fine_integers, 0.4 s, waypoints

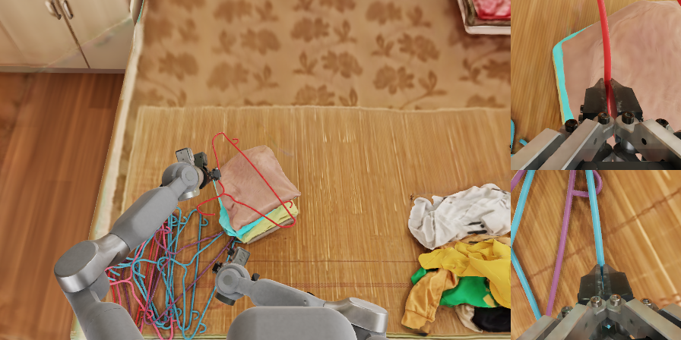R 391 142 20, 35 16 -92, -33 -90 -28, 5. L 672 168 159, 47 -27 -84, 15 -91 38, 5. Camera 16 48 1469, 46 0 -89, 2 -100 1
39067,14221,2018,-28205,5607,-4752,464,67184,16810,15896,26982,3430,6458,543

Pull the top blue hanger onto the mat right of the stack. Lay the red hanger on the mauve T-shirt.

39064,14234,2024,-28209,5604,-4758,0,67894,15047,14187,26979,3514,6465,0
